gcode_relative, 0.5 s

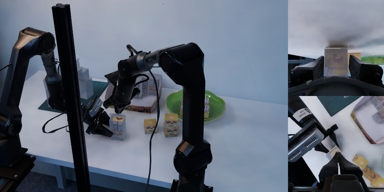R 242 6 116, 21 29 -93, 82 -57 1, 0. L 230 32 33, 5 -87 -49, 100 6 0, 47. Camera -732 -358 803, 82 23 -52, 26 -96 0

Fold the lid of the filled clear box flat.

T1 G91 G1 X-6.2 Y0.1 Z-14.2
T2 G91 G1 X0.0 Y-0.5 Z0.4 A0.0 B0.0 C0.1 S36.6
